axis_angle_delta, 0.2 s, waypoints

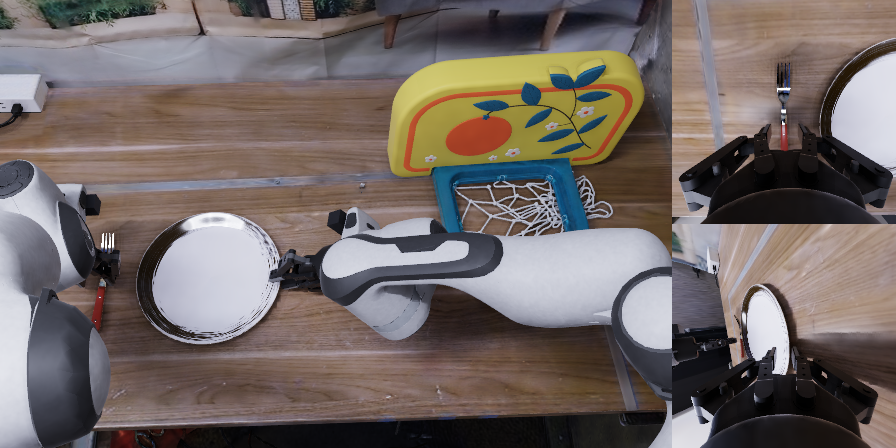R 543 34 36, 14 75 -65, -11 -64 -76, 26. L 554 367 47, 2 0 -100, 0 -100 0, 43. Camera 86 -37 1042, 49 -2 -87, -4 -100 0

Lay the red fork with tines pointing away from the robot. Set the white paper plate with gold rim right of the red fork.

right position: -0.6 -2.5 1.2; rotation: 0.27 0.58 0.77 0.7; gripper: 2.6
left position: -2.0 0.5 4.4; rotation: 0.14 0.97 0.19 1.7; gripper: 4.2
